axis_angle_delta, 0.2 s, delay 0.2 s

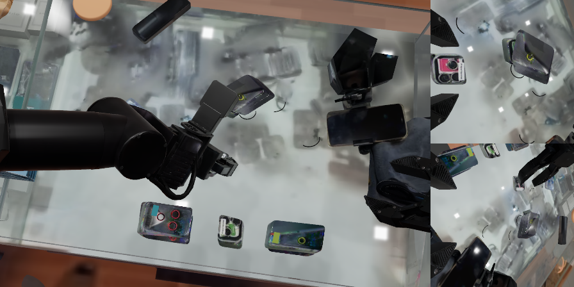R 432 -239 156, 35 57 -75, 85 -53 -1, 74. L 481 59 50, 33 -18 -93, -46 -89 1, 67. Camera 165 13 1061, 32 4 -95, 13 -99 0

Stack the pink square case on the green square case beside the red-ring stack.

right position: 0.0 0.0 0.0; gripper: 7.4
left position: 0.2 0.1 -0.9; rotation: 0.33 -0.87 0.38 0.2; gripper: 6.6
